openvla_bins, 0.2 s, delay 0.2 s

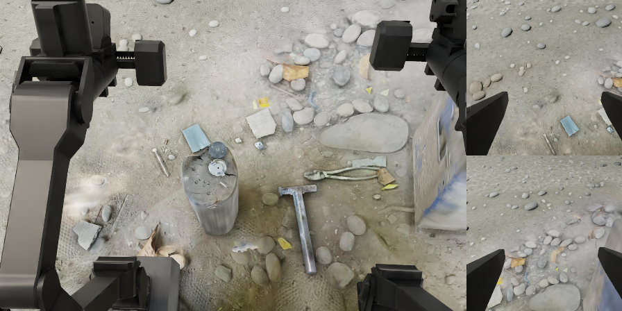R 283 -183 603, 6 -61 79, 100 5 -4, 86. L -189 -168 661, 3 -49 87, 100 3 -2, 85. Camera 881, -1 -36 -93

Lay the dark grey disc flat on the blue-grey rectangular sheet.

128 128 128 128 128 128 255 150 141 132 116 137 130 253
